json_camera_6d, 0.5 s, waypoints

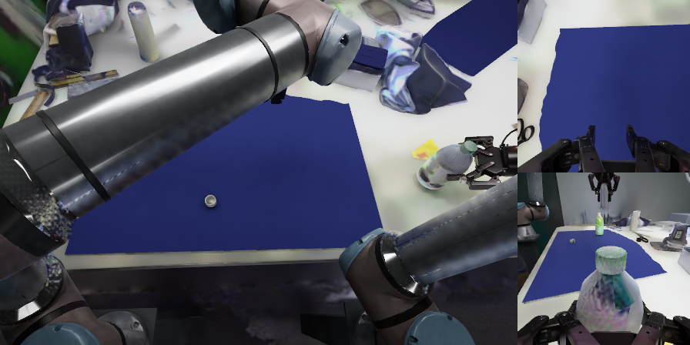R 500 -25 731, -87 2 50, 23 -87 44, 79. L 38 -187 637, -2 45 89, 3 89 -45, 46. Camera 745, 2 -45 -89
{"right": {"position": [0.500, -0.025, 0.731], "rotation": [-0.438, -0.497, -0.749, 0.233, -0.868, 0.439], "gripper": 0.079}, "left": {"position": [0.038, -0.187, 0.637], "rotation": [0.999, -0.015, 0.031, 0.027, 0.894, -0.447], "gripper": 0.046}}

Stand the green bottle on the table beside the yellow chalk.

{"right": {"position": [0.501, -0.020, 0.735], "rotation": [-0.432, -0.502, -0.749, 0.240, -0.865, 0.442], "gripper": 0.050}, "left": {"position": [0.038, -0.187, 0.637], "rotation": [0.999, -0.015, 0.030, 0.027, 0.894, -0.448], "gripper": 0.046}}
